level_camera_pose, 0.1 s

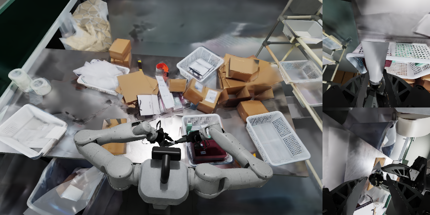R 136 1096 430, -87 49 -10, -44 -85 -29, 41. L 101 1108 428, 76 65 -5, -4 13 99, 27. Camera 1305, 2 84 54, 100 -2 0
R534774358413549490456415471041 L525777357576565495496513599027

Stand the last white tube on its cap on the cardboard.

R534774358413548490456415472042 L525777357576565494496513599000
